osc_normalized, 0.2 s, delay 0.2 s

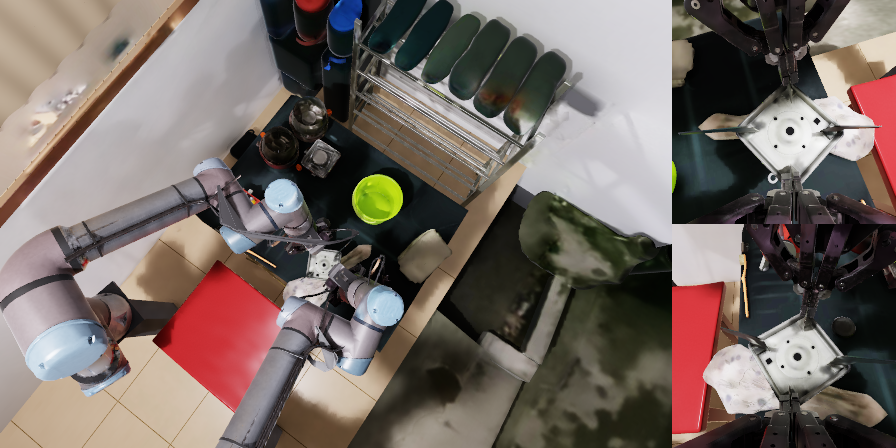R 581 -108 144, -6 41 -91, 99 11 -1, 3. L 591 11 143, -3 -25 -97, -99 13 0, 3. Camera 508 -178 1299, 15 16 -98, 72 -69 0

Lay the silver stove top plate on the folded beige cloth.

[0.000, -0.002, 0.000, 0.000, 0.000, 0.000, 1.00, 0.000, 0.000, 0.000, 0.000, 0.000, 0.000, 0.33]
